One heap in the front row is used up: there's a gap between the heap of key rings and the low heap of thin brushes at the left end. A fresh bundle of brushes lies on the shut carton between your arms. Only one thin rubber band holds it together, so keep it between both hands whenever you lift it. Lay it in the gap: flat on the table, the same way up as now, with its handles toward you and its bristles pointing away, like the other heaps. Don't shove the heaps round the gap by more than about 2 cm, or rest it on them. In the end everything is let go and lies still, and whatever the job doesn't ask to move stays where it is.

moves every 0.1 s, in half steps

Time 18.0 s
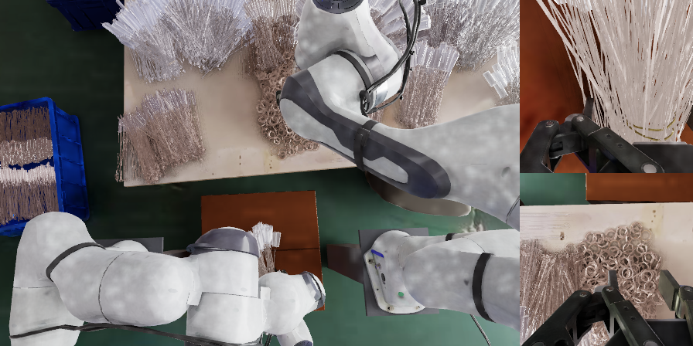C579 R525680318502599490400501494044e588571233 L502799216474586544585500552082e485636225

R429534465482504501500 L485484505511534508490
R422540458480504501500 L481484505513538508490
R436530466484504503500 L485484508513530508490
R433532464484504503500 L485484507513530506490
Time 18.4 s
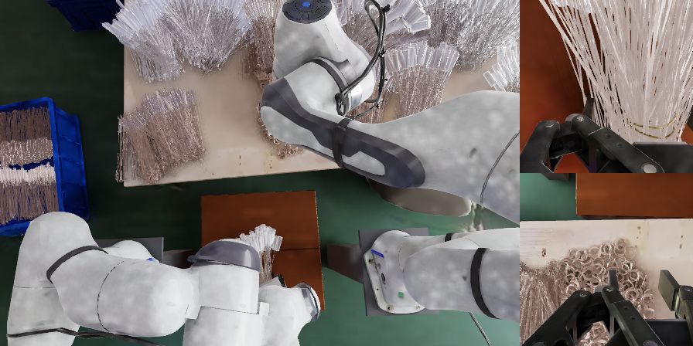C579 R516686312502598483400501493044e586571240 L498799215479584550592500540082e484636220

R431534463484504503500 L485484507515532506490
R424542456482506501500 L483484505515536506490
R436532466486506502500 L488484504513530506490
R435536462486506502500 L488486502513530504490
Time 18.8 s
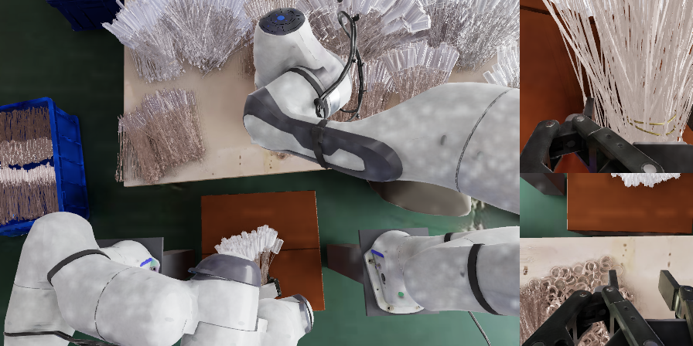C579 R509692306503597476400502493044e583572247 L495799215485581557597500526082e484636215

R437536462486504502500 L490488500513530504490
R437536460486504502500 L489488498512530502490
R439534461488504502500 L491488495512528502490
R451522473490506504500 L497488492510520500490
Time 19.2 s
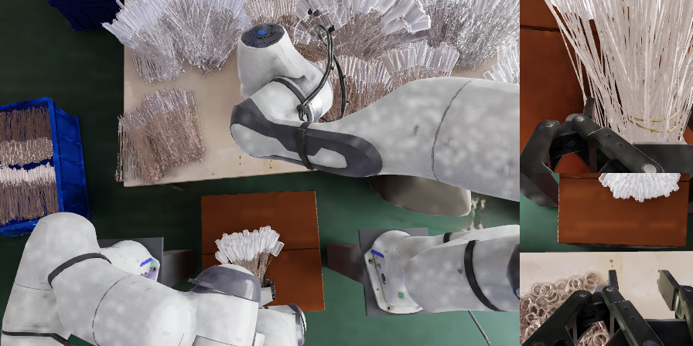C579 R502697301504596471400502492044e580574252 L492799216491578562599500514082e483636211

R460518478492506503500 L501490492508516501490
R464514479494506503500 L503490493508514501490
R466512479494506503500 L505490495508514501490
R466510479494506503500 L505490495508514499490
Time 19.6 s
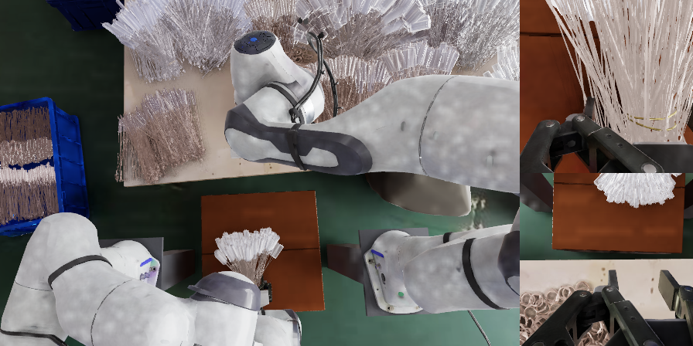C579 R499700298503595469400501492044e579575255 L490799215494577564600501508082e482636208

R469510481494506503500 L507490495508514499490
R471510482494506503500 L507492495508512499490
R471510482496506501500 L507492493508512499490
R471508482496506501500 L509492492508512499490
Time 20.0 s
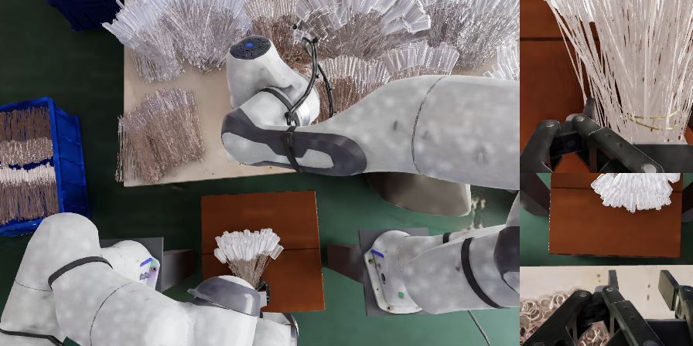C579 R497701296503595467400501493044e578576256 L489799216497576565600501504082e482636206

R473506486496506501500 L509492492508510499490
R478504491496506503500 L511492494506508499490
R481502495498506502500 L513492494506506499490
R483500497498506502500 L515492495506506499490
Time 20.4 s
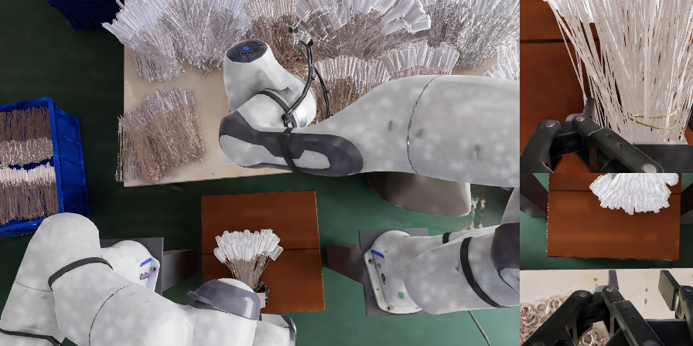C579 R496702295503594467400501493044e577576257 L488799215498575566600501502082e481636205

R483498497 L515492495506504497490
R485498496 L515492495506504497490
R485498496 L515492495506504497490
R485498496 L515492495506504499490
R485498496 L515492495506504499490
R485498496 L515492495504504499490
R485498496 L517494495504504499490
R489500496 L517494495
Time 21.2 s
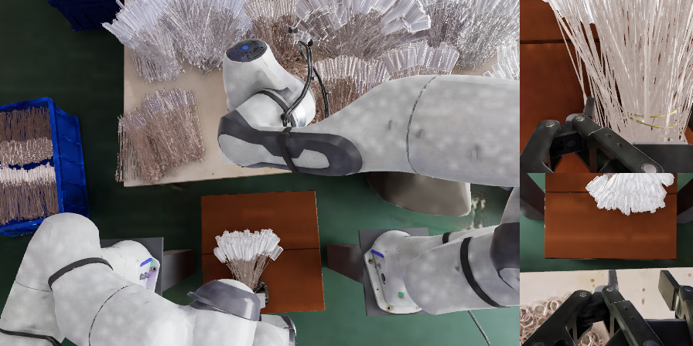C579 R495702294502594466400500495044e577576257 L488799215498575566600501501082e481636205

R493502497 L517494495
R496502499 L517494495
L517494495
L517494495
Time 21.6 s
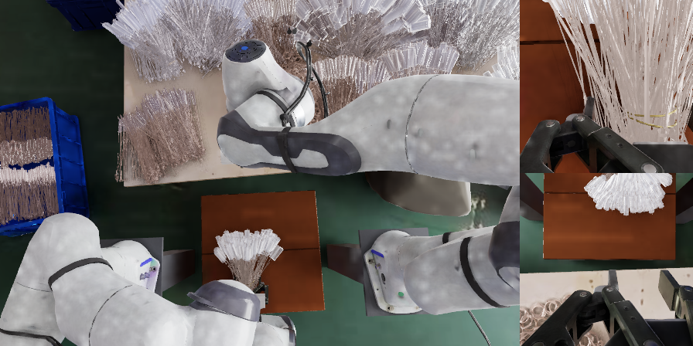C579 R495702294502594466400500495044e577576258 L488798215499575566600501501082e481636205

L515494495
L512496496
L508498497
L504500497
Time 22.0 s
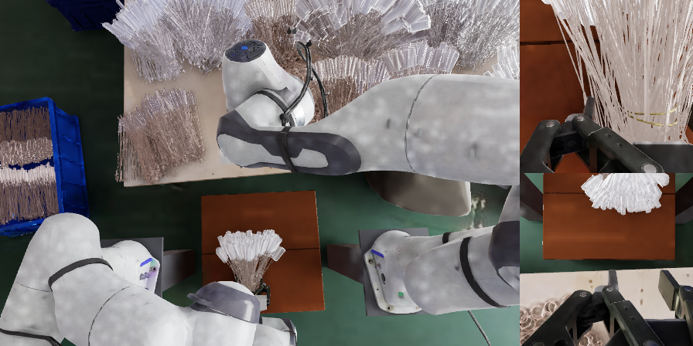C579 R494702294502594466400500495044e577576258 L490798215500574567600500500082e481636204

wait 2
R497516484 L494500501
R493532469 L486500504
R492552449502500500500 L486500504
R494568436504500499500 L486500504
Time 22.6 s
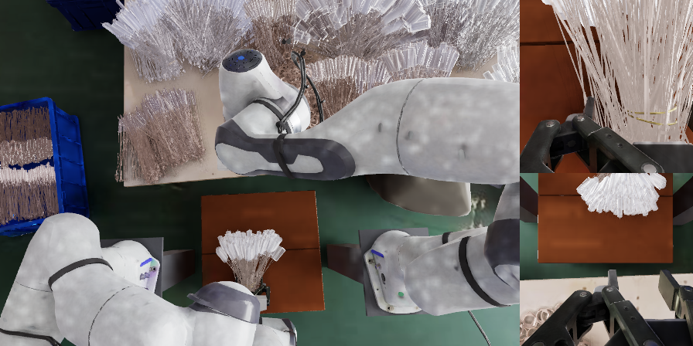C579 R492706290501594466400500496044e575577259 L490798215500574567600500500081e481636204

R498568436 L486500504
R500570437506500499500 L488500504
R502570439506500499500 L488500504
R503574441506500499500 L488500504
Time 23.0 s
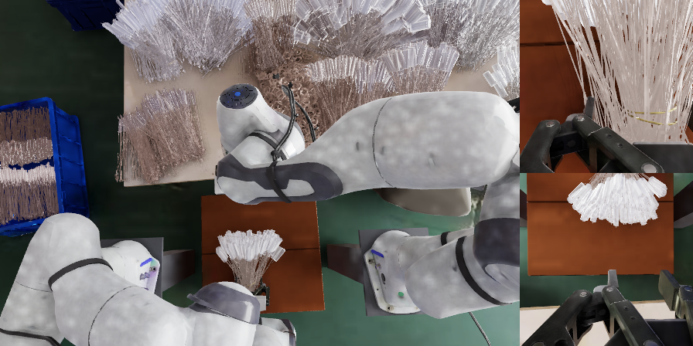C579 R490717280500595468400499497044e572579261 L489798215501574568600500499081e481636204

R507554458 L490500504
R508558460506498497500 L490500504
R506564463508498497500 L490500504
R505574457508496499500 L490500504
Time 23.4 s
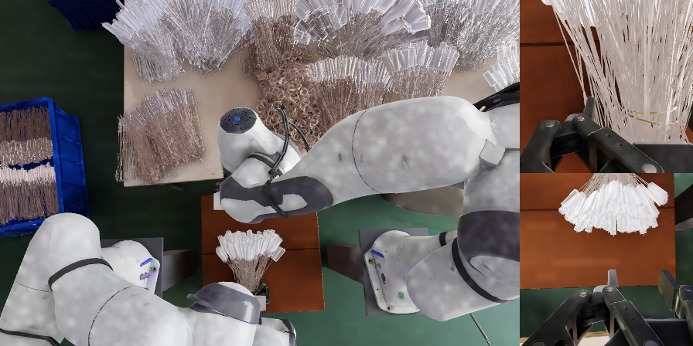C579 R488725272499595468400499498044e568581263 L489798215501574568600500499081e481636204

R509560468508496497500 L490500504
R511566470508494497500 L490500504
R512572474508494497500 L490500504
R511582468510494498500 L490500504
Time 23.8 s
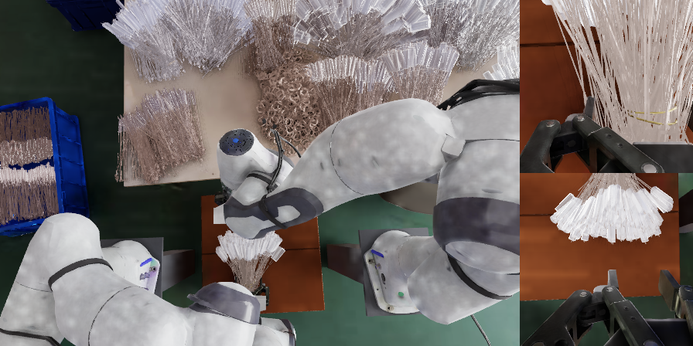C579 R487735266499595469400499499044e563585267 L489798215501574568600500499081e481636204

R512564476508494499500 L492500503
R512570474508494497500 L492500503
R511574478508494497500 L494500503
R509584478508494499500 L496500501
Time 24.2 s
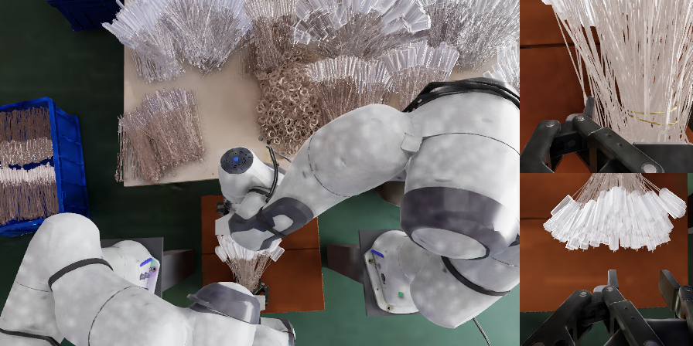C579 R487745261500596471400500499044e557590270 L488798215500574568600501498081e481636204

R508566485506494499500
R506572485506494499500
R504576489506494499500
R502586489506494499500
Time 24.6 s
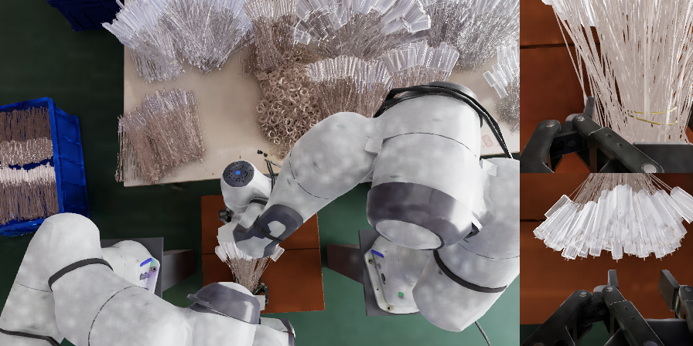C579 R488756258500596472400500499044e549597272 L488798215500574568600501498081e481636204

R501568492504494499500
R501574496504494499500
R500580500504494499500
R501590504504494501500
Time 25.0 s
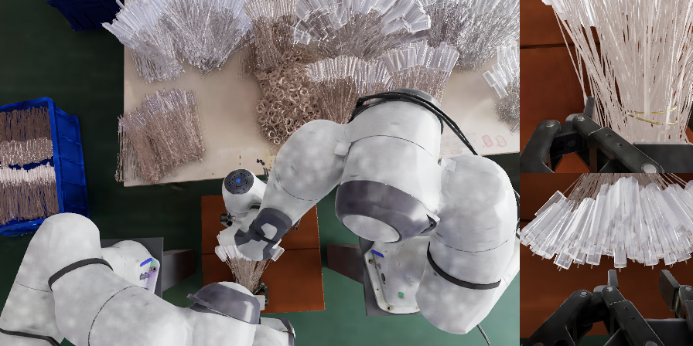C579 R488767256501596473400500499044e542606274 L488798215500574568600501499081e481636204

R500570502504494501500
R500576502504494501500
R500580502502494500500
R501584506502492500500
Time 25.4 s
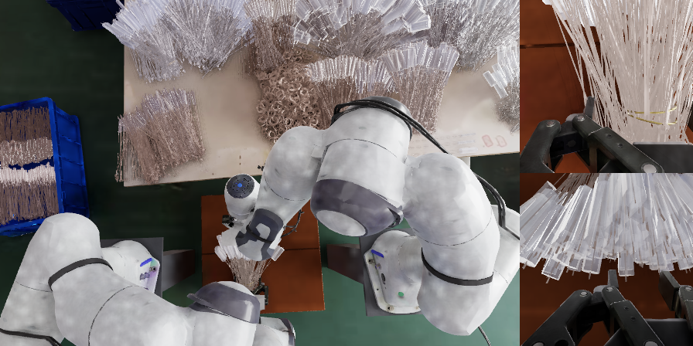C579 R488779255501596473400501500044e537615276 L488798215500574568600500499081e481636204

R501568506502492502500
R501564504502492502500
R502554500504490501500
R502546500504490501500
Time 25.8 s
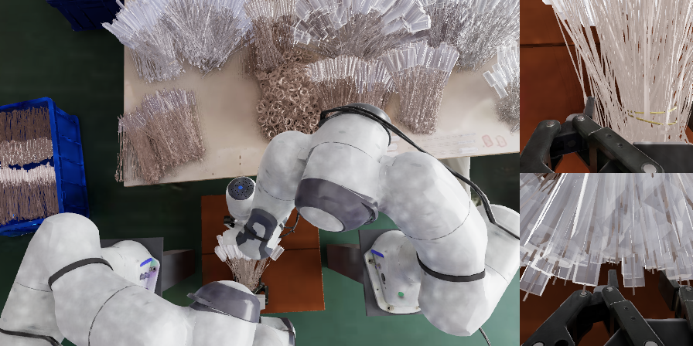C579 R488789255501596473400501501044e533624277 L488798215500574567600500500081e481636205

R500540500504490501500
R500532500503490504500
R502526500503490504500
R504522499502490502500
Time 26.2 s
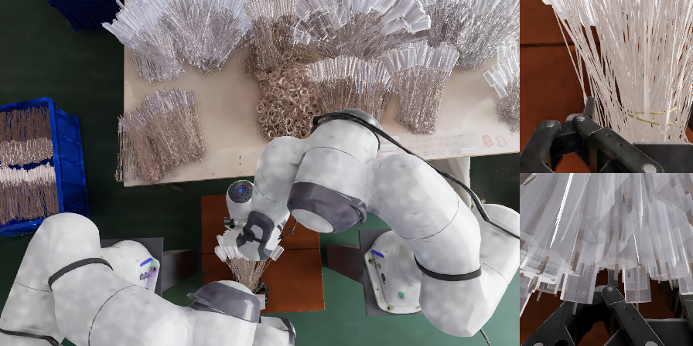C579 R487794254501596473400501501044e531629277 L488798215500574567600500500081e481636205

R504518499502490502500
R504516497502488502500
R504516497502488502500
R506512497502488502500
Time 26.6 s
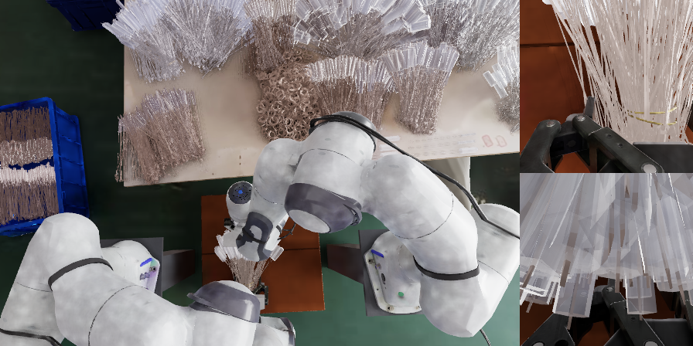C579 R487796253501596473400501501044e530632276 L488798215500574567600501500081e481636205

R506508497502488502500
R506504499502488502500
R508502499502488502500
R508500501502490502500
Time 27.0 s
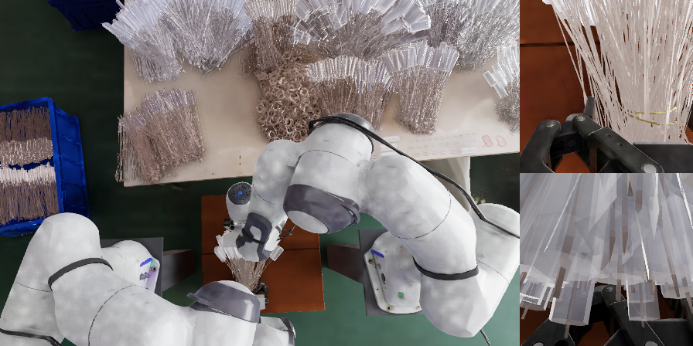C579 R487797253501596473400501501044e529633276 L488798215500574567600501500081e481636205

R508500501502490502500
R508500501502490502500
R508498501502490502500
R508498501502490502500
R508498501502490502500
R508498501502490502500
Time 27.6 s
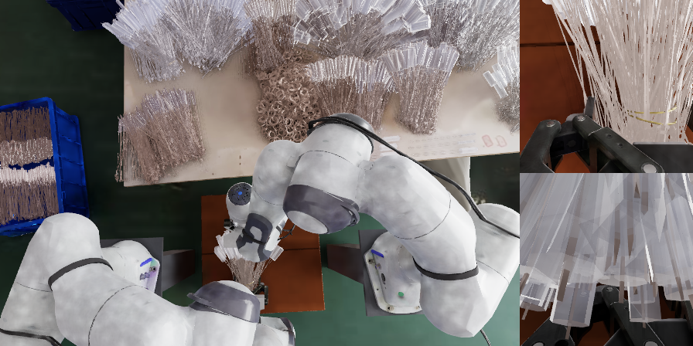C579 R487798253501596473400501500044e529633276 L488798215500574567600501500081e481636205

R508498501502492502500
R508498501502492502500
R508498501502492502500
R509498478498492500500 L501500518504500499490
R509496458494492501500 L500500538508500499490
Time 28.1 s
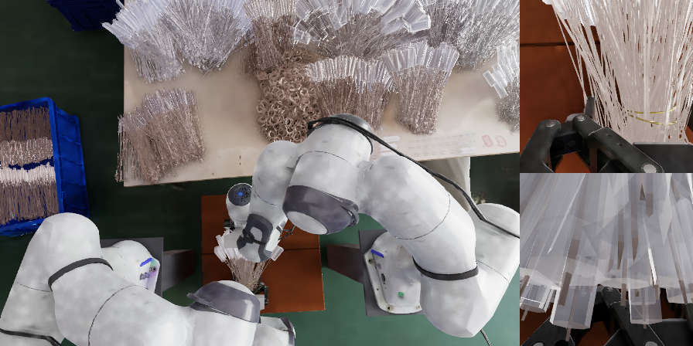C579 R487798253501596474400500499044e529633276 L488798215500574567600501500081e481636205

R509492442490494500500 L501496555512500498490
R509488428488494500500 L499490571516500499490
R510474423486494500500 L500478577516500499490
R509462418486494500500 L499464583518502499490
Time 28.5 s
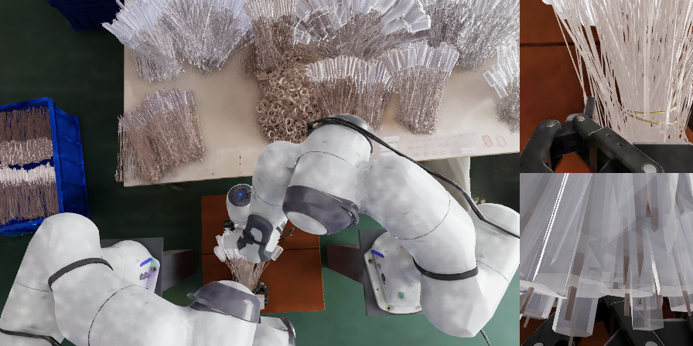C579 R487798252500596473400500499044e529633276 L488798215500574567600500500081e481635205

R511436417486494500500 L499438583518502499490
R513410417486494498500 L501414583518502499490
R517374418485492496500 L505382582518502499490
R521384420485492496500 L509396582518502499490
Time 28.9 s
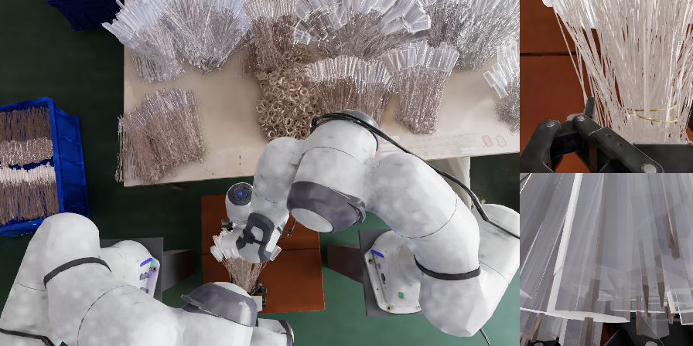C579 R484792252498596473400497500044e531629277 L486790215499574567600500501081e479628205

R526364421487492494500 L511380583518502501490
R528342423487492492500 L512360585518504501490
R530368420489492492500 L511386583519506503490
R530348422489492492500 L511366583519506503490
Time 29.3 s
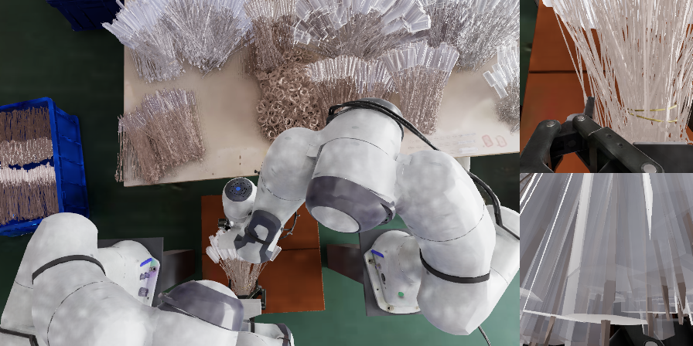C579 R483777252497596472400497499044e537616276 L486776216499574567600498503081e474614208

R532380420489494492500 L513398583519506505490
R530362420489494492500 L511380581519506505490
R530342420489494492500 L509360584519506505490
R530368420489492492500 L509384582519506505490
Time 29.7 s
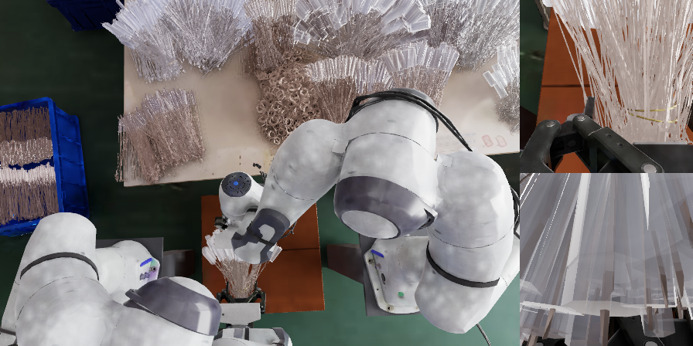C579 R482763253497596471400496500044e544605274 L485761216499574567600499503081e466602211

R530350424491492491500 L510364586517506503490
R534386424492490491500 L514398585517506503490
R530368424492490491500 L512380585517506505490
R527352429492490491500 L506360590517504505490
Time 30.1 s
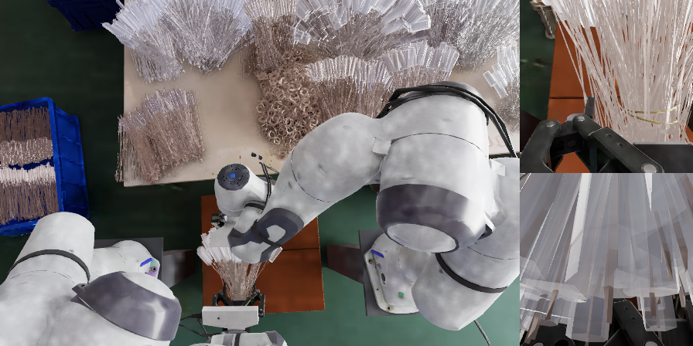C579 R482747254497595470400497501044e553593270 L484747217500574567600498502081e455590214

R526376425492490491500 L508384588517504505490
R528362433493488493500 L507364594517504503490
R526358449493486493500 L503352609517506503490
R527390443493486493500 L504380603517504503490
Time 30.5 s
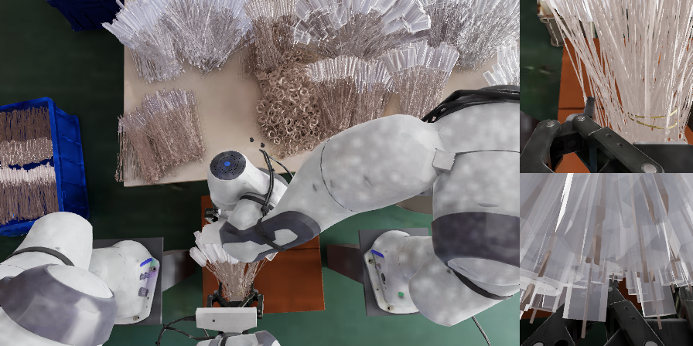C579 R480730257496595470400496502044e563584263 L483733220500574568600499502081e441580217

R524382458492486491500 L501366617517504503490
R523418444491486491500 L500398603517504503490
R516420471489484492500 L495398631515502506490
R510420496487484492500 L489398658515502506490
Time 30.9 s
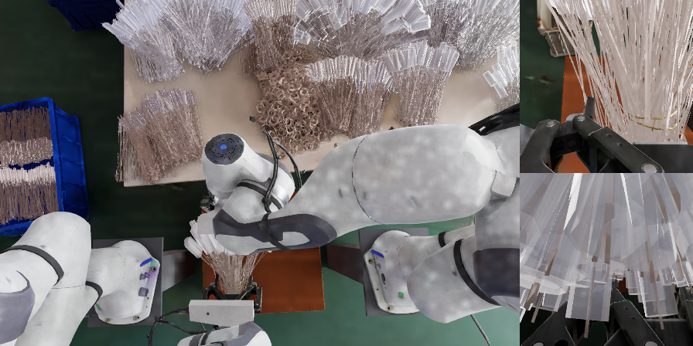C579 R480717264496596473400496502044e569578257 L482721228501573568600498501081e425574219

R511440482486486490500 L491416643515502506490
R510454488484486490500 L491428647513500504490
R510468486484484490500 L491440645511500504490
R513474494486482488500 L492446653511500504490
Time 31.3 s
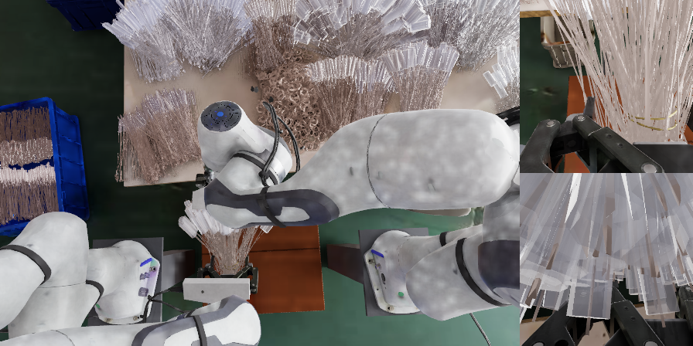C579 R478710277494596474400495503044e571578258 L480715240500572569600499501081e413571222

R515482479486482488500 L496454640513500504490
R514490486484482488500 L495458645513500504490
R513496490482482487500 L494460649512500502490
R514498500482480487500 L493460659512500502490
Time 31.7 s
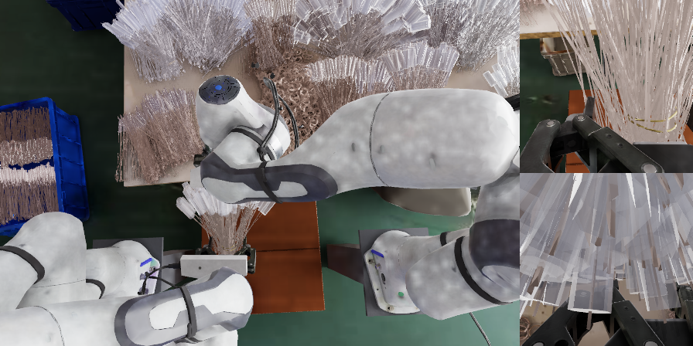C579 R477708288494597475400494503044e571579261 L479713252501572569600498500081e408571223

R515500477482480487500 L496460636513498504490
R515502457482482487500 L497460618513498504490
R516502463482482487500 L499458622513498504490
R521500480484482486500 L502458639514500502490
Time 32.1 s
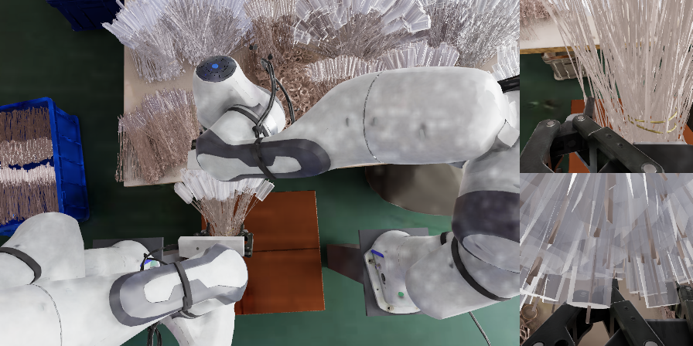C579 R475708297494596474400494503044e570582267 L477714260501573568600499500081e407570225

R521498503484482486500 L502456662514498502490
R520498485484482486500 L503454643514498502490
R519500465482482487500 L502454623512496502490
R517502469482482487500 L503454629514496502490
